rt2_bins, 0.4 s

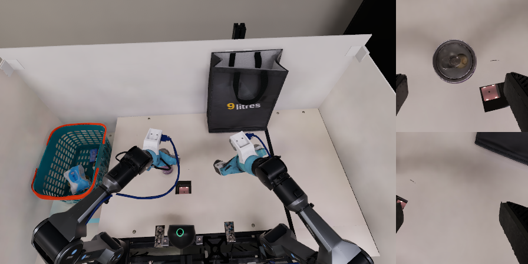R 264 -154 382, 57 27 -78, 42 -91 0, 95. L 300 112 336, 47 -11 -88, -23 -97 0, 94. Camera -87 -21 1114, 54 -2 -84, -5 -100 -1

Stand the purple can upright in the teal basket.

0 128 128 128 128 128 128 0 147 122 91 128 128 128 0
